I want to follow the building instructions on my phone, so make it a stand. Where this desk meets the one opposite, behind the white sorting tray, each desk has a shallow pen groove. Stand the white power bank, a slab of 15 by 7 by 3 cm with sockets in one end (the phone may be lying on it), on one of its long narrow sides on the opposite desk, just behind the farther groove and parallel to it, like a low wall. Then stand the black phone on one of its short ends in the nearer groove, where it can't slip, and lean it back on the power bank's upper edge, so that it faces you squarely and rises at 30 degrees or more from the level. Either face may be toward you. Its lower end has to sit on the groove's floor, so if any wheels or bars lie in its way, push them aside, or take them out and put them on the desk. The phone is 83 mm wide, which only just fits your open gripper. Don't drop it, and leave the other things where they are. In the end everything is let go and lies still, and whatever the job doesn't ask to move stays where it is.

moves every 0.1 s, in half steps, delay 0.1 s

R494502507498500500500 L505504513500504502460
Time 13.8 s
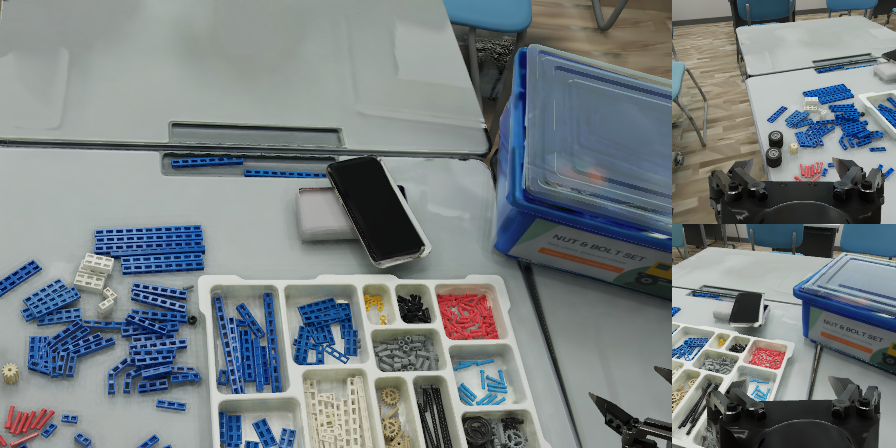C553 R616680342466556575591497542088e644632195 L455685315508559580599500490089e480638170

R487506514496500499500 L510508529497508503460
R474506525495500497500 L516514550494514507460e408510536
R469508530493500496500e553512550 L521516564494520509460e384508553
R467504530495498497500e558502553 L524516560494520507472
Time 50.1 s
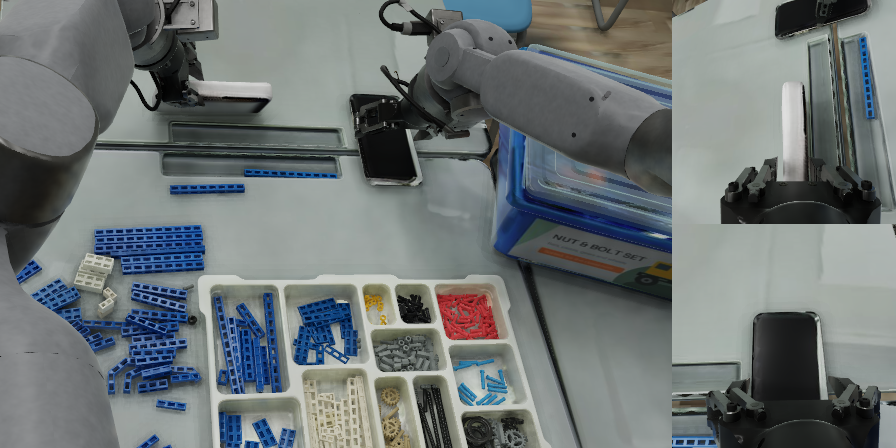C553 R566718448493591540599501516088e609608345 L499706444535582545516542411033e469611326

R498508502 L502504500
R498506500
hold
hold
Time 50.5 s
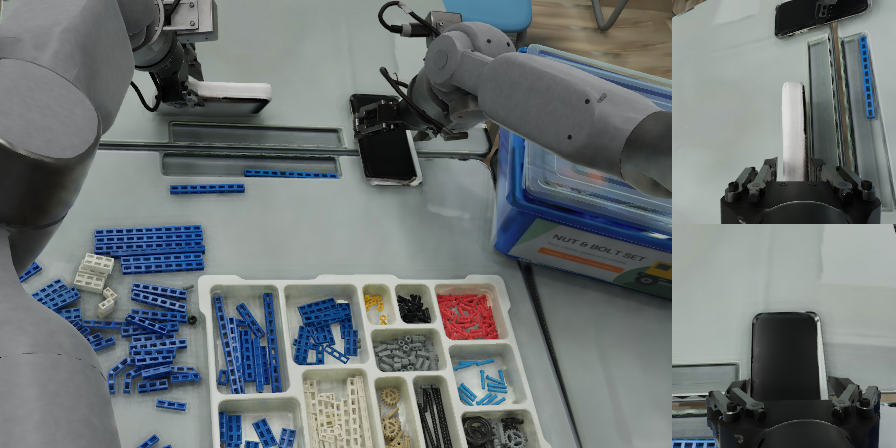C553 R566719448493591540599500516088e609609345 L499706444535582545516542411033e470612326

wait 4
R500500500500500500460 L502500498502500500515
R500500500500500500460 L500500500502500500515
R500500500500500500460 L498500498500500500513
R500500500500500500460 L496502499
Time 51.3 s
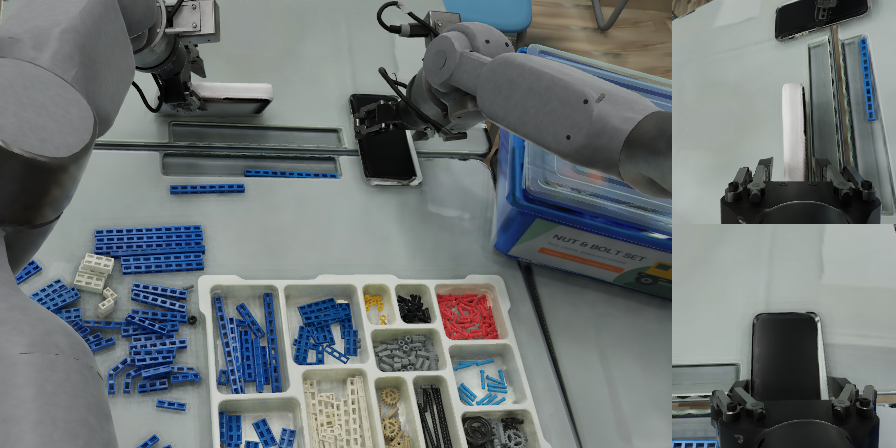C553 R566719448493591541599500516083e609609345 L500706444536582545516542411045e469611326

R500500500500500500460
hold
hold
L499500504502502500500
L499498506
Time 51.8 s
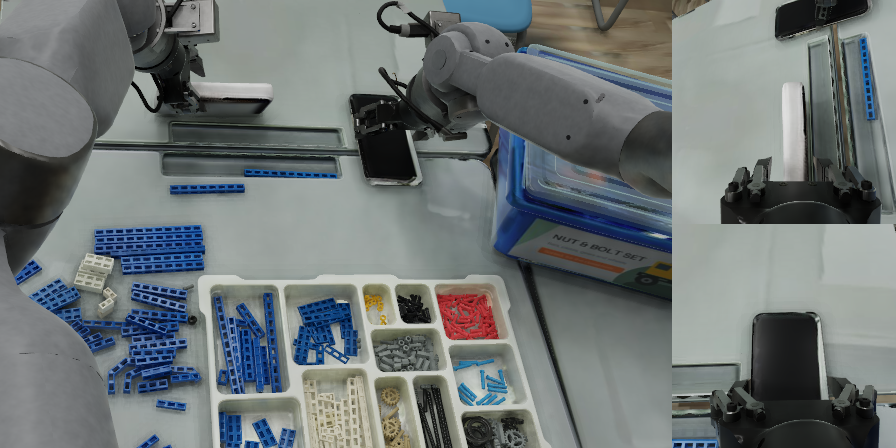C553 R566719448493591541599500516083e609609345 L500706445536582545516542411047e469611326

L497496514505502503500
L498494520509504504500
R500488500 L498492520512502503500
R500476500 L496492518512500503500
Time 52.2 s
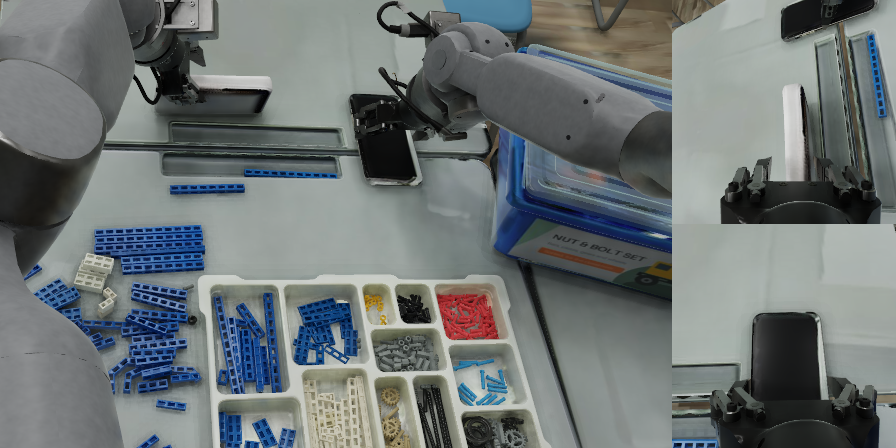C553 R566719448493591540599500516083e609608345 L499704448535579549514548413047e470612326

R494456499504500501490e516458503 L498496510508502502500
R488444497506500501490e522448503 L498496510508502502500
R468446485510498500490 L495494503
R450454475516500503490 L495492495
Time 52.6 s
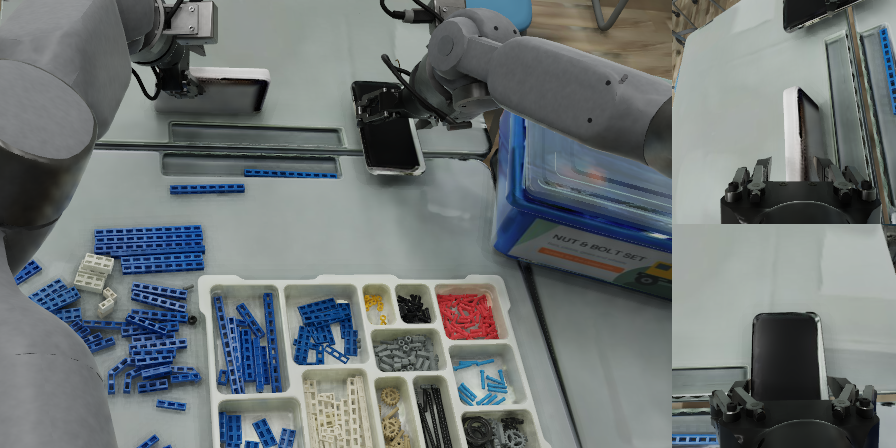C553 R565710448494590544599500516083e612602346 L499703450535577554513553416047e468611325

R451472471511498504490 L497490495
R449474473514496503490 L493480486
R447466478518498504490 L487468477
R448472477513498505490 L486468481e451480481
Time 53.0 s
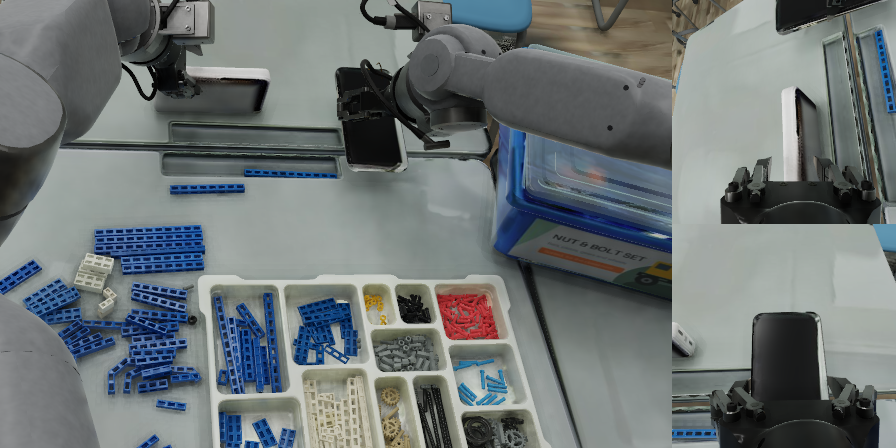C553 R556704443492584554599499516083e616597345 L497700448534577554513553416047e463608323

R447474480516498503490 L481470473500500498500e444484474
R442472483520500502490 L476468460499500494500
R445478482516498503490e498516500 L470470467
R446484484514496503490e498524500 L468472467500500498500
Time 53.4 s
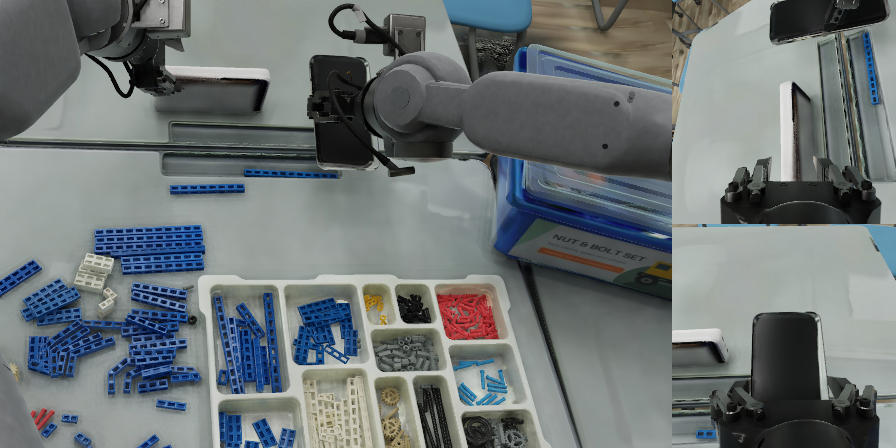C553 R545699440490576564599499516083e616597345 L491694442535576554514553416047e451603318

R453490490516500503490 L466478458499500496500
R443488488517500506490 L448478454
R457490489509498504490 L467484471498500498500
R463494492510498502490 L472484469499500496500e462498465
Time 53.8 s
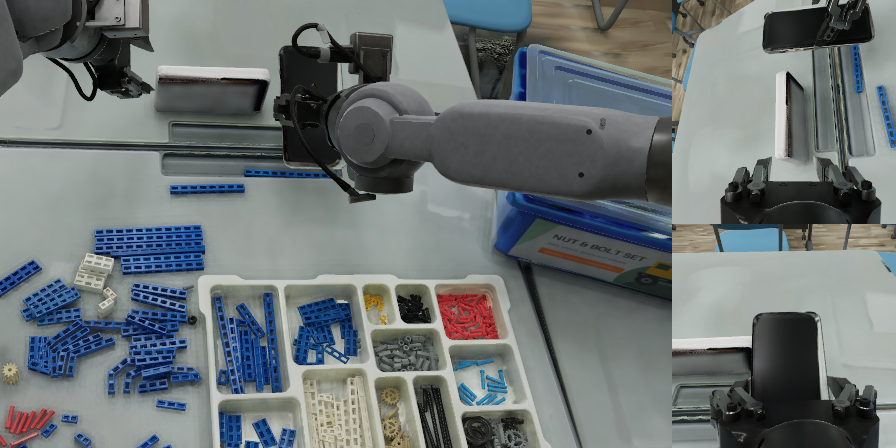C553 R535697437488569571599500517083e613601346 L482690435536576554516552416047e440599310

R455490499516500501490 L464480458e453498453
R440496491518498504490e469540500 L447478454501498494500
R466498497512500503490e486536497 L472486469
R469500500510502502490 L474482470
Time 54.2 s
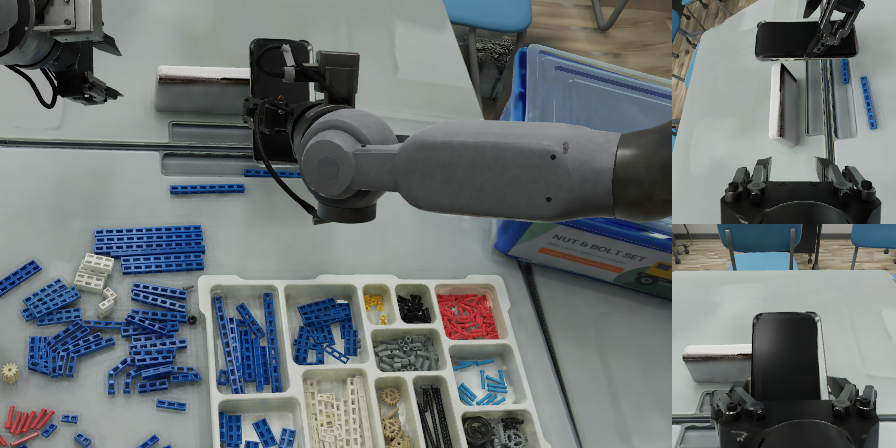C553 R525696436486561578598500518083e607606346 L474686427538575554518552416047e432597302

R454492504516500503490 L465476462499502496500
R441498498518498504490 L446476456
R469502500512500501490e479538493 L465486472500498498500
R471502504510502500490e481542492 L474486470501500496500
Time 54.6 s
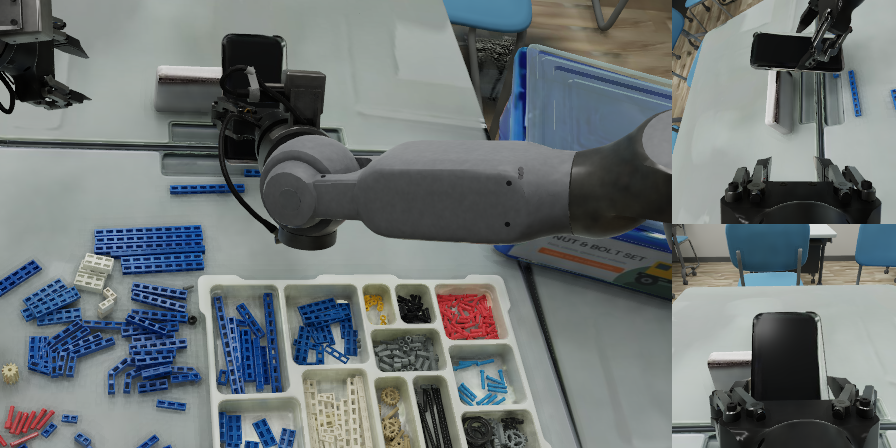C553 R516695435484552584598499519083e601611345 L466682420540574554519551416047e425595294

R466498507511502504490 L469484465
R459500501513500505490 L458482466498498498500
R472500504512500503490 L473486474e480506467
R481502504508502500490 L482488480500500498500e485510472
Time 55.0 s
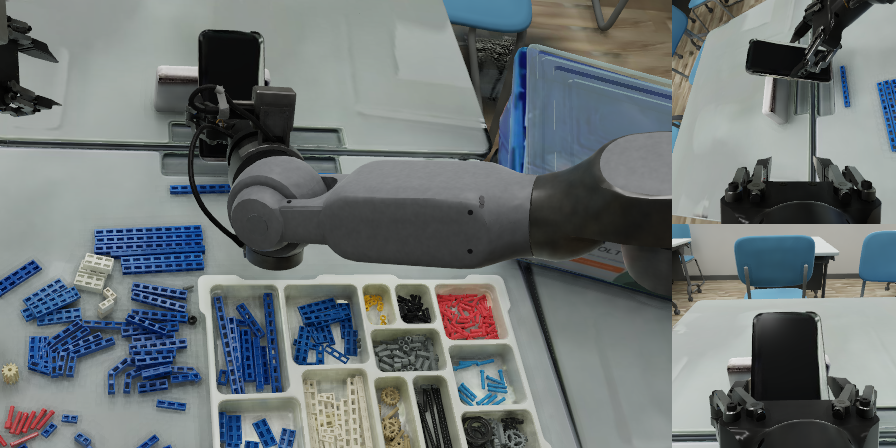C553 R509696436483545588598500519083e595618344 L459679413541574554520551416047e421594287

R485496505506502501490e490532490 L483492484
R485496505506500501490e496534489 L487496485498500498500
R493502503 L490494488
R495498505504502501490 L491494492
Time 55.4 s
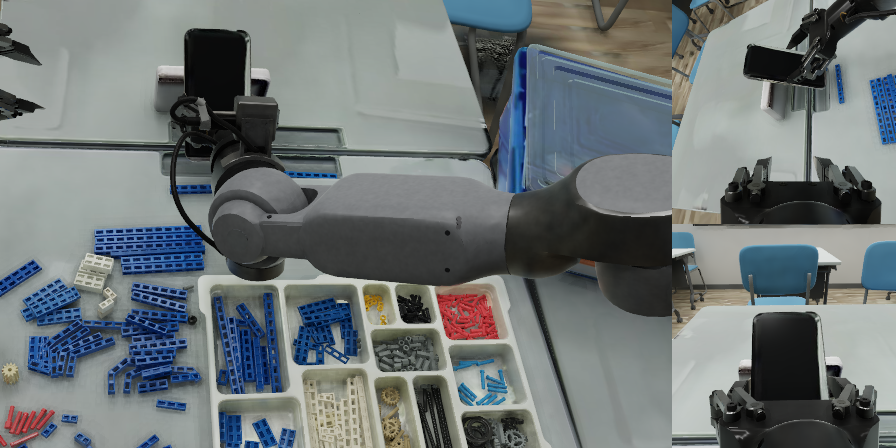C553 R505696436483541590598499519083e592623342 L456678410541573554521550416047e419595283

R489494504 L493494492
R493498503504500501490 L493494492
R493498503e500522492 L493494492
R493498503504500501490e500526490 L493494492500500498500
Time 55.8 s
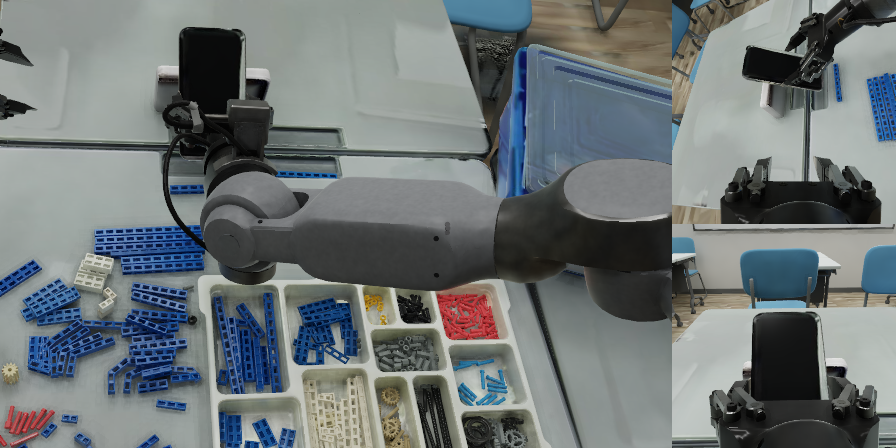C553 R503696436483539591598499519083e591625341 L454677408542573554522550416047e418595281

L495496495
R502498502
R500494502
R500494502
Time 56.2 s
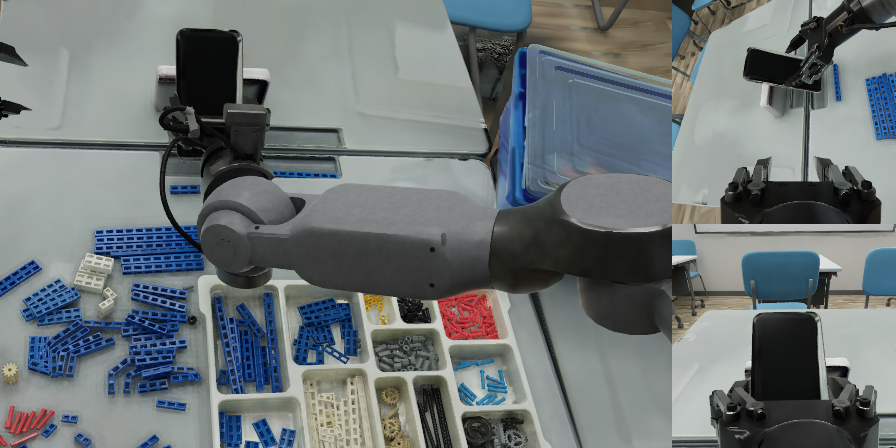C553 R502696436483538591598499519083e591628340 L453676408542573554522550416047e418595280

R499494504
R499494504
R500496502
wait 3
R499508504
R500518510
R500530510
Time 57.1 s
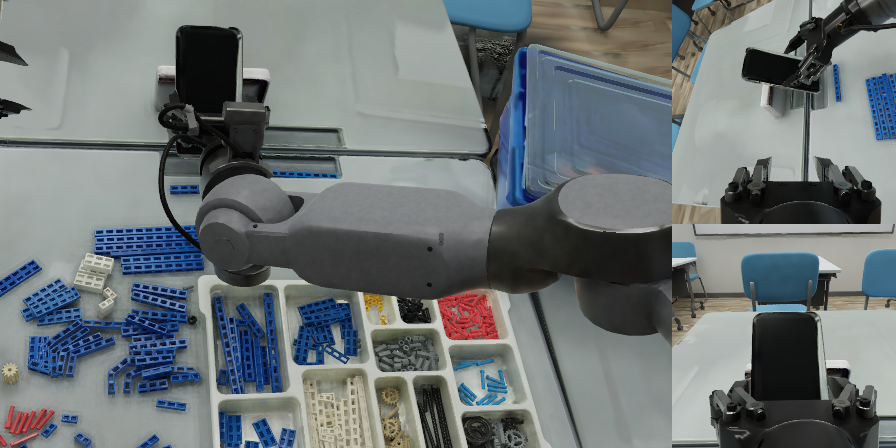C553 R502697437483537591598500519083e590628340 L453676408542573554522550416047e418595280

R502532511498502500490
R502528509e493530486
R503520507e501526488
R504520501
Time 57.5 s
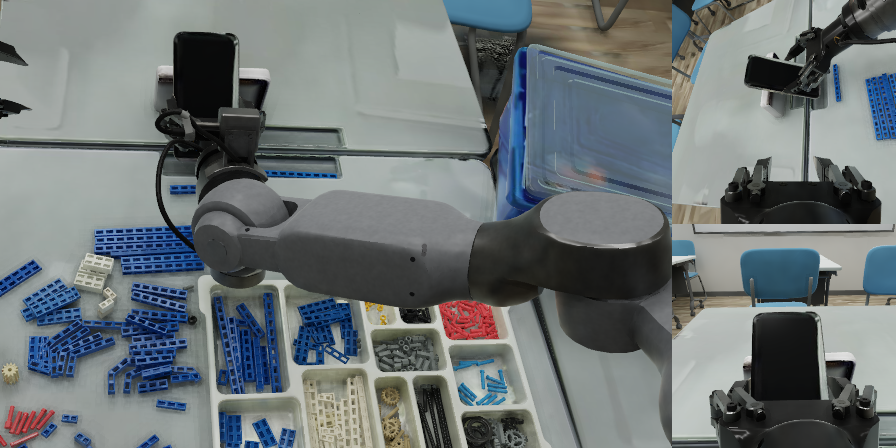C553 R502701439483538591598500518083e587632338 L453676408542573554522550416047e418595280

R500516500
R498516500
R500516500
R500516498
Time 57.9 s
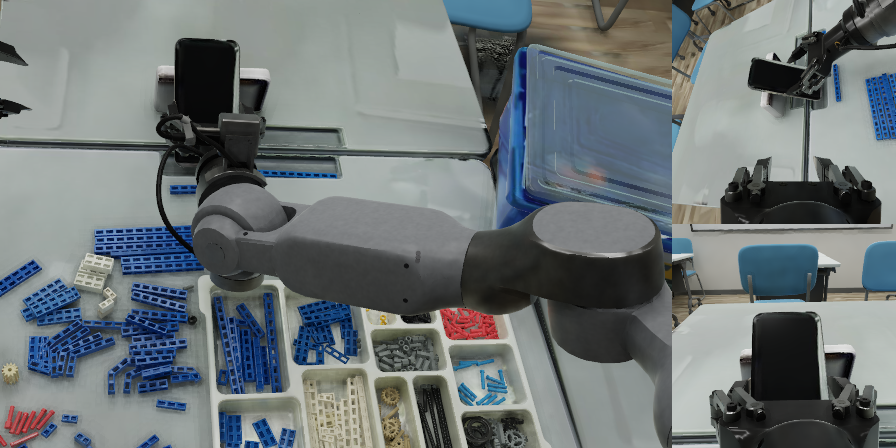C553 R502704439484538591598500518083e587635337 L453676408542573554522550416047e418595280

R500518498e503520488
R500512498e504520491
R502510498
hold
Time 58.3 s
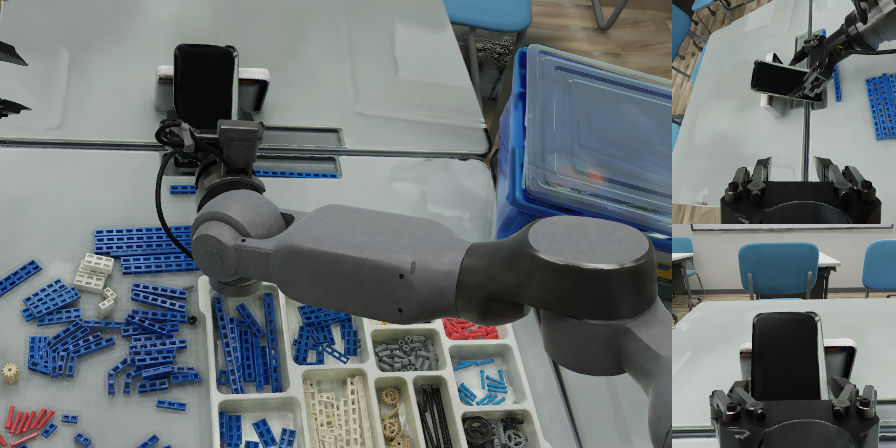C553 R502706439484538591598500518083e586637335 L453676408542573554522550416047e418595280

R500504498
R500504498
R500504498
R500504498
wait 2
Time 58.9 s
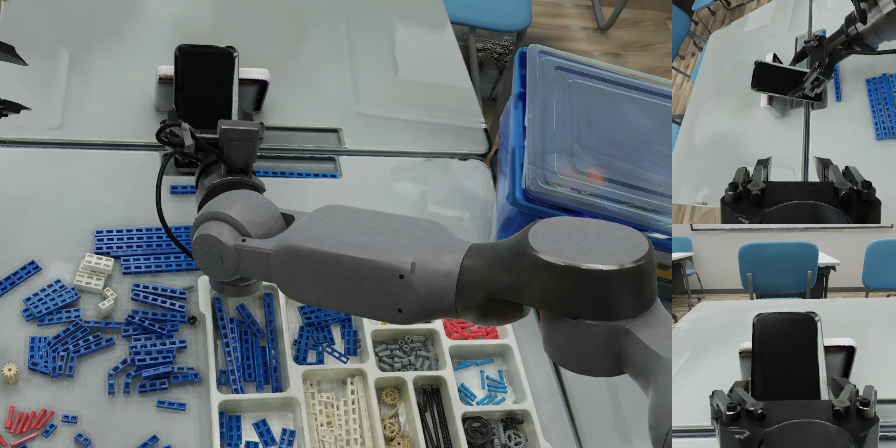C553 R502706439484538591598500518083e586637335 L453676408542573554522550416047e418595280

hold
R500502500498500500514
R500500500498500500506
hold
hold
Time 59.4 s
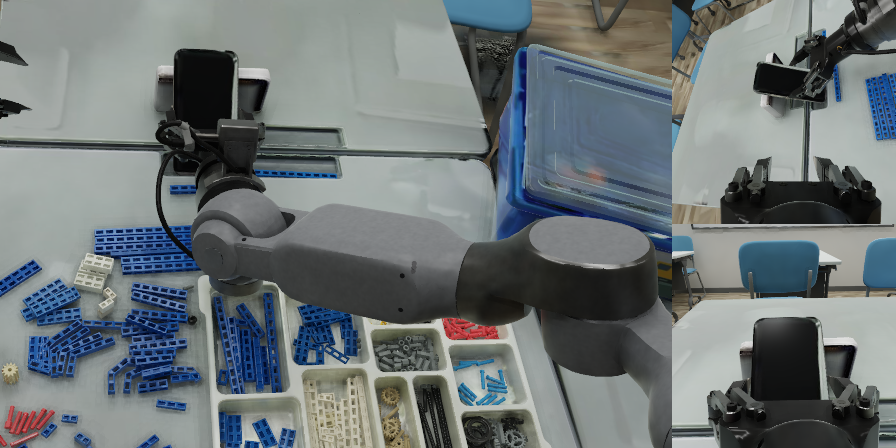C553 R502706439483538591598500518087e587637335 L453676408542573554522550416047e418595280

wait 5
R500500498
R501500496
R503494484
R506486473
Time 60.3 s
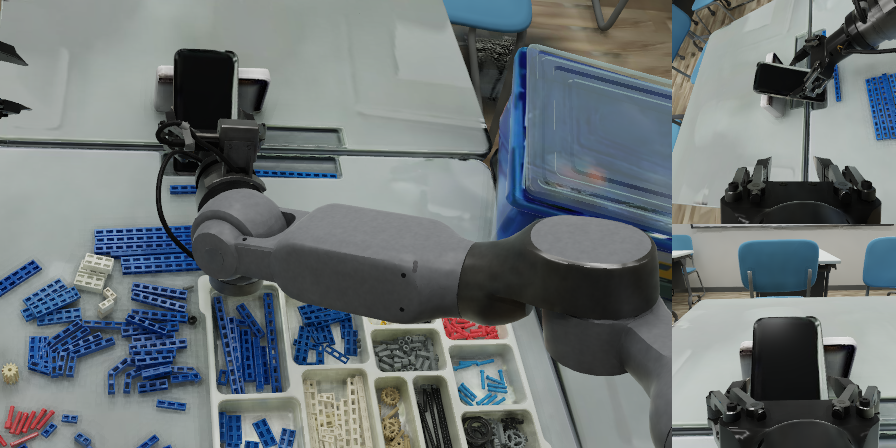C553 R503706438484539591598500518088e588637335 L453676408542573554522550416047e418595280

R503464460
R502444451e552494507
R497424446e556492506
R498418440
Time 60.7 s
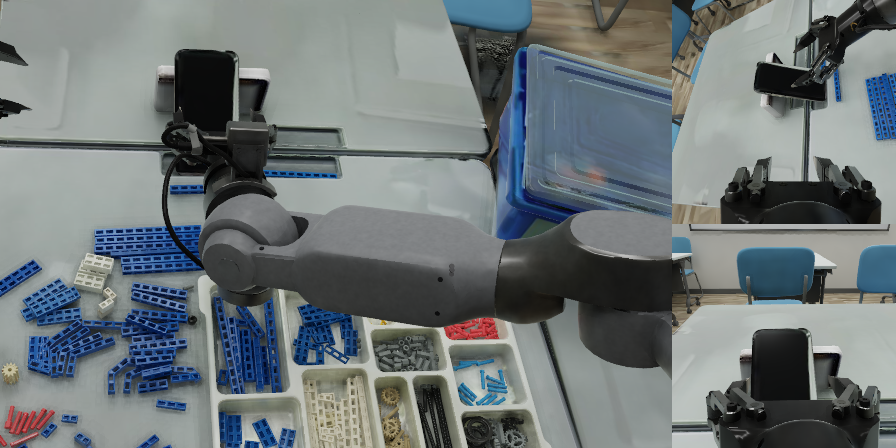C553 R505697431485539591599499517088e596635337 L453676408542573554522550416047e418595280

R494428450
R491444463
R496474479e515504497
R497490493e507510495
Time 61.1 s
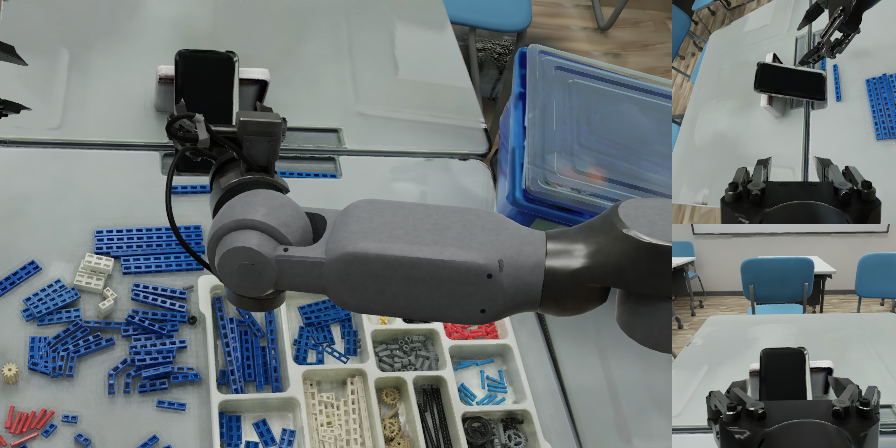C553 R505685423484539591598500518088e602632339 L453676408542573554522550416047e418595280

R501506496
R500504498
hold
hold
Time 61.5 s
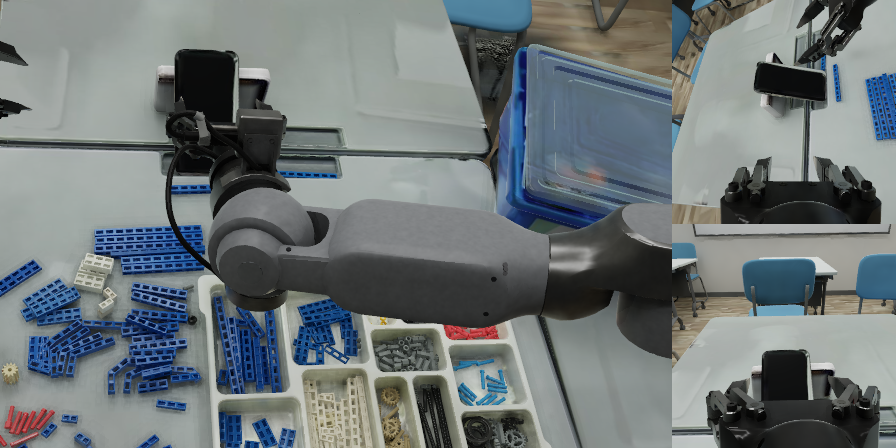C553 R505684422483539591598500518088e603633338 L453676408542573554522550416047e418595280

hold
hold
hold
hold
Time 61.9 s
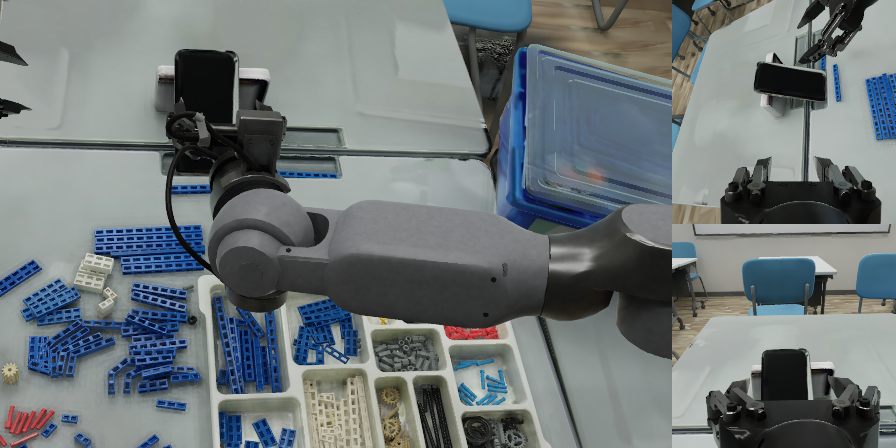C553 R505684422484539591598500518088e603633338 L453676408542573554522550416047e418595280

hold
hold
hold
hold
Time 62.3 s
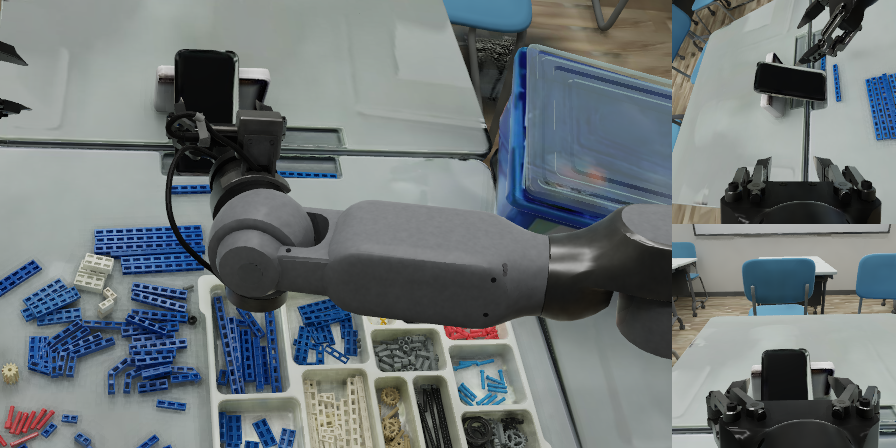C553 R505684422484539591598500518088e603633338 L453676408542573554522550416047e418595280

hold
hold
hold
hold
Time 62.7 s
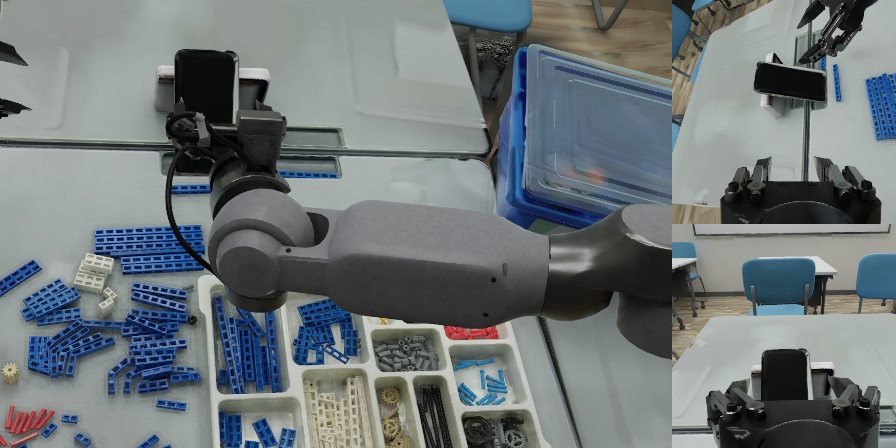C553 R505684422484539591598500518088e603633338 L453676408542573554522550416047e418595280

done
